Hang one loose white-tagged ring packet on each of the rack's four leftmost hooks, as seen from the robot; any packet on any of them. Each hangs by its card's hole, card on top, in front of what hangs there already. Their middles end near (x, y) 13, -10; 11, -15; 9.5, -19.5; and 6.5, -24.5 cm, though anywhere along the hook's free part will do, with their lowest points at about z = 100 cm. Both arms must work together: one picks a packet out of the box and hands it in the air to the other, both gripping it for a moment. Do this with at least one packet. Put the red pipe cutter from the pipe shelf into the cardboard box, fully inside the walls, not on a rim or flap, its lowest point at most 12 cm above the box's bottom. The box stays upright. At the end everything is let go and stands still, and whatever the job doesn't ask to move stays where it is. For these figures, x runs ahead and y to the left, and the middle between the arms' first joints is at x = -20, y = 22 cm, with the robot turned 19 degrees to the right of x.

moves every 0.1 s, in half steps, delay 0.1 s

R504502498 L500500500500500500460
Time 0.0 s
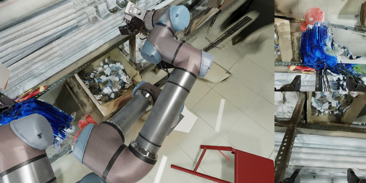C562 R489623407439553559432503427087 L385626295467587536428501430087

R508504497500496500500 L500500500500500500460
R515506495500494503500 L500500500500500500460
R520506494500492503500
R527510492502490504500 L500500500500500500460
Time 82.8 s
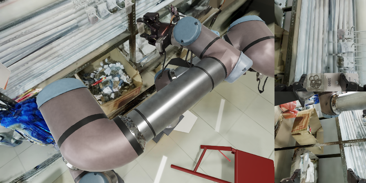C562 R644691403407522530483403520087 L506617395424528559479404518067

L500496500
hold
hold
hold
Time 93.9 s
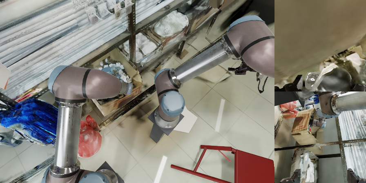C562 R644691403407522530483403520087 L458786374505593464401500486082

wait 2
L500502503
L500504503500498500500
L500504503
L500506503
L500506503
L500506503501498501500
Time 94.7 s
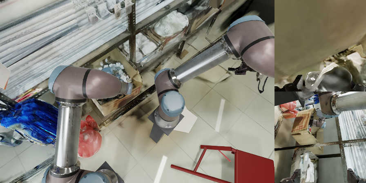C562 R644691403407522530483403520087 L458786374505593464401500485082

L500506500
L500506500
L500506500
L500506497
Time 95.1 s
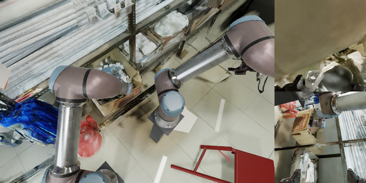C562 R644691403407522530483403520087 L458787375505593464401500485082

L500508497
L500506497
L500504497
hold
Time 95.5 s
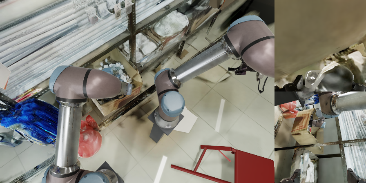C562 R644691403407522530483403520087 L458788375505593464401500485082

hold
hold
L501502499500498500460
L500500500500498500460
L500500500500498500460
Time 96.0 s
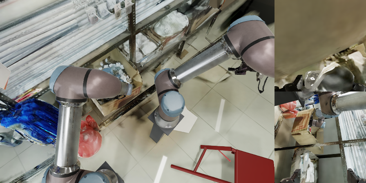C562 R644691403407522530483403520087 L458788374505593464401500484082

hold
L500500500500500500460
L500500500499500499460
L500500500499500499460
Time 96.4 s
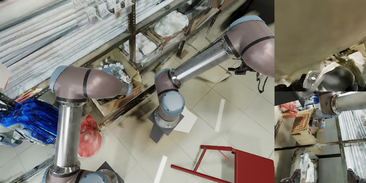C562 R644691403407522530483403520087 L458788374505593464401499484067

L500500500499500499460
hold
hold
hold
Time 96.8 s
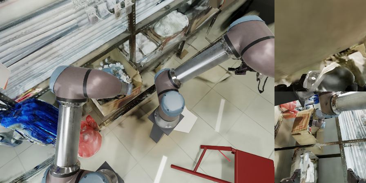C562 R644691403407522530483403520087 L458788374506593464401500484066

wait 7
L501488501
L504476504
L503456520506496506490
L502436538512494508490
L497418569522488521490
L492406598532482530490
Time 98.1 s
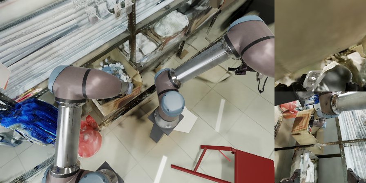C562 R644691403407522530483403520087 L459784376504594466402498483066

L491392605546480536490
L492380603557478538490
L500364569572484535490
L506352537583490532490
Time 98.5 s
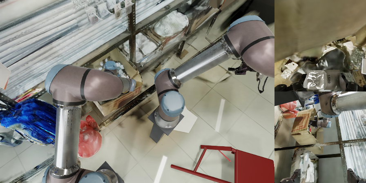C562 R644691403407522530483403520087 L458772387493598482404488474066

L516334504590500531490
L522320483591506529490
L536306474576512534490
L547296473560514535490
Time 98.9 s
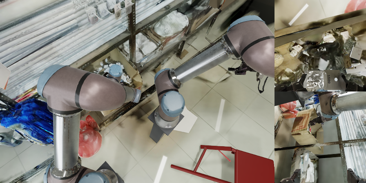C562 R644691403407522530483403520087 L459754390479596517406485468066

L559296479532516539490
L568300487511516541490
L573308493492514543490
L576312498481514543490
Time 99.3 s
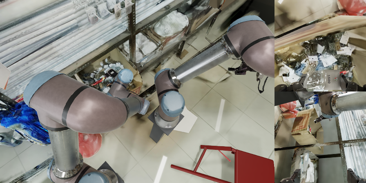C562 R644691403407522530483403520087 L466730387466588534407475471066

L579310501476514543490
L581310502473514543490
L581306502471514545490
L582304501470514546490
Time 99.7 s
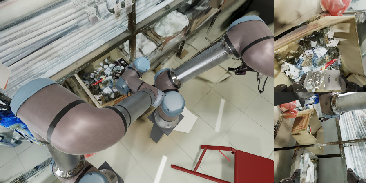C562 R644691403407522530483403520087 L475708387452583528412456480066

L578298500470514549490
L573292496471516550490
L559284487473518554490
L548280479476520557490
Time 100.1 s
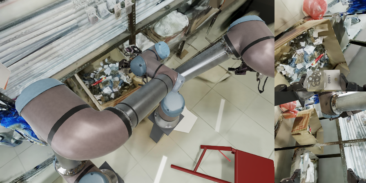C562 R644691403407522530483403520087 L485685387438575522422438491066

L528274468482524560490
L512272462484526563490
L489274451489530564490
L473274444494532564490
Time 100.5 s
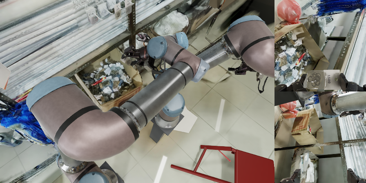C562 R644691403407522530483403520087 L489659384422559522440420504066

L459278439497534564490
L452282435499534562490
L448296445500532558490
L447312455501530551490
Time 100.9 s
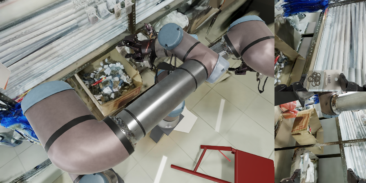C562 R644691403407522530483403520087 L484632377413537532465407513066

L442344486501524540490
L439372514501518525490
L444408532500510517490
L446434542500506508490
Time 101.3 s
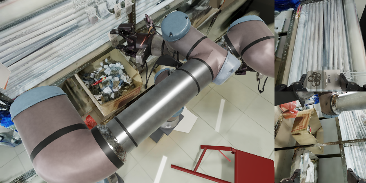C562 R644691403407522530483403520087 L478613374412521542484403515066

L458458538
L467474532
L479486522
L486492514
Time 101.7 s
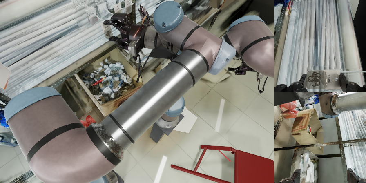C562 R644691403407522530483403520087 L473607379412519543487402516066

L493494507
L494496503
L496496502
hold
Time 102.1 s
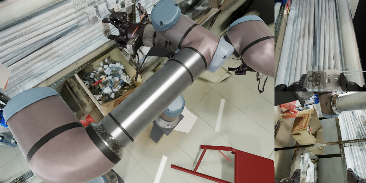C562 R644691403407522530483403520087 L471606380412519543487402516066

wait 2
L497498503
L496496504
L494496506
L496496507
L496498507
L495498509
L495498509
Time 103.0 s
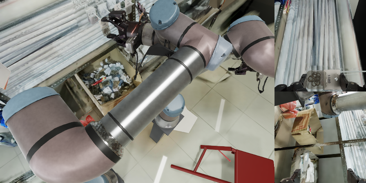C562 R644691403407522530483403520087 L471606381412519543487402516066

L495498509
L495498509
L496498507
L497500506
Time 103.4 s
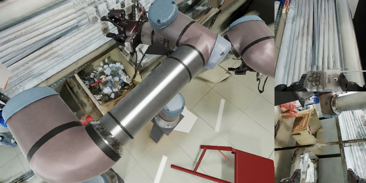C562 R644691403407522530483403520087 L470606382412519543487402516066

L497500506
L496500504
L496500504
L496500504
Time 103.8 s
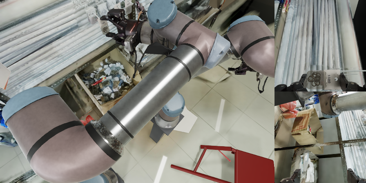C562 R644691403407522530483403520087 L470605382412519543487402516066

L496502504
L494502506
L494504506
L493504507
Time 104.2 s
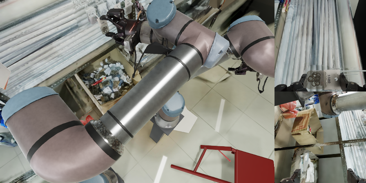C562 R644691403407522530483403520087 L469606383412519543487402515066

L493506507
L492506509
L492506509
L490504510
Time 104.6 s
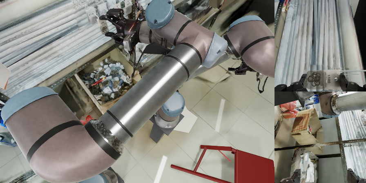C562 R644691403407522530483403520087 L469606384412519543487402515066

L490504510
L488502513
L485500516
L485500519
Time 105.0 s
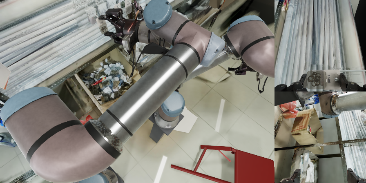C562 R644691403407522530483403520087 L467607385412519543487402516066

L483500520
L483500520
L482500519
L486500514
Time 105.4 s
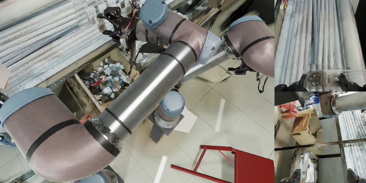C562 R644691403407522530483403520087 L466607387412519543487402515066

L490500510
L494500506
L497500503
hold
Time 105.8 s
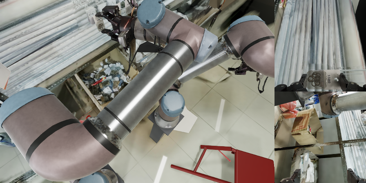C562 R644691403407522530483403520087 L464606389412519543487402515066

hold
hold
hold
L503500497500500500521
L503500497500500500521
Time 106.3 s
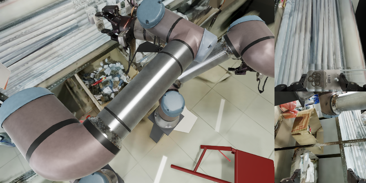C562 R644691403407522530483403520087 L464606389412519543487402516066

L512500487500500500521
L521500478500500500521
L544500451500500500521
L565500426501500499505
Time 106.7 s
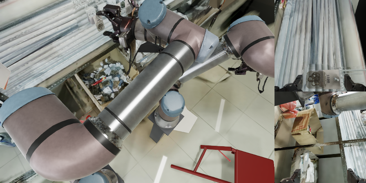C562 R644691403407522530483403520087 L465607388412519543487402516084

L581514412501498496500
L590528406504496493500
L589574424508492483500
L585612446512490476500
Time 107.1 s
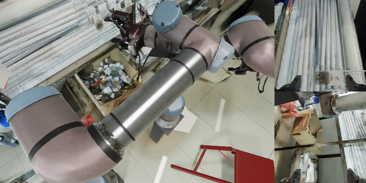C562 R644691403407522530483403520087 L474608378412520543485402515087

L581654467518486467500
L579684481520484461500
L576704493522482457500
L574716498522480454500
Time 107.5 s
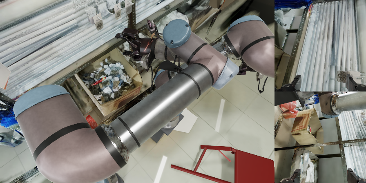C562 R644691403407522530483403520087 L484625374413528540473404508087

L560724507520476447500
L547728512519474443500
L522730524517470436500
L502730532515468432500
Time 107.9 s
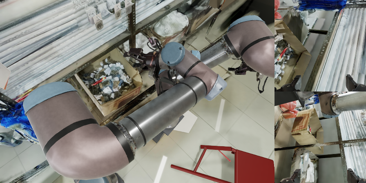C562 R644691403407522530483403520087 L492651374417543534453412496087

L474724544512464426500
L455718553511462422500
L435710562509460418500
L422704567508460416500
